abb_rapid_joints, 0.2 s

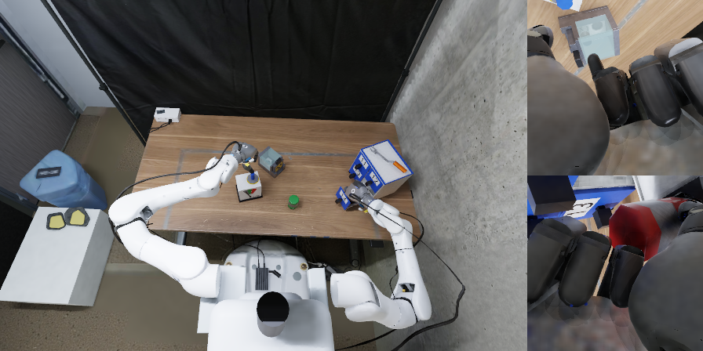R joints -79 -51 21 -111 -90 44 7, 494 -417 73, 43 -49 -76, -83 -55 -11, 46, tips -62 -138 229, -59 -196 229, -27 -140 130, -8 -146 122, 9 -152 116. L joints -25 67 90 -137 9 41 -28, 531 98 251, -1 0 -100, 100 -8 -1, 42, tips -63 146 219, -63 199 219, -28 152 127, -8 157 118, 9 162 111. Camera -86 39 1314, 47 1 -88, 3 -100 1
T_ROB_R: MoveAbsJ [-78.6,-51.5,20.5,-111.2,-89.9,43.8,6.8], vmax, fine, tool0;
T_ROB_R: g_MoveTo 45.8;
T_ROB_R: Set_thumb [-61.6,-138.0,228.9];
T_ROB_R: Set_index [-58.8,-196.1,228.5];
T_ROB_R: Set_middle [-27.3,-139.8,130.4];
T_ROB_R: Set_ring [-7.8,-146.3,121.7];
T_ROB_R: Set_little [8.9,-151.5,115.9];
T_ROB_L: MoveAbsJ [-25.3,67.1,89.9,-136.5,8.5,40.6,-28.2], vmax, fine, tool0;
T_ROB_L: g_MoveTo 42.3;
T_ROB_L: Set_thumb [-62.9,145.7,219.0];
T_ROB_L: Set_index [-63.4,199.1,219.3];
T_ROB_L: Set_middle [-27.8,151.7,126.7];
T_ROB_L: Set_ring [-8.4,157.4,117.7];
T_ROB_L: Set_little [9.2,162.1,111.3];

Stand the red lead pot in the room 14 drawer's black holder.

T_ROB_R: MoveAbsJ [-78.4,-51.3,19.6,-110.3,-90.9,43.2,5.8], vmax, fine, tool0;
T_ROB_R: g_MoveTo 0.0;
T_ROB_L: g_MoveTo 43.8;
T_ROB_L: Set_thumb [-62.8,146.2,219.0];
T_ROB_L: Set_index [-63.2,198.7,219.3];
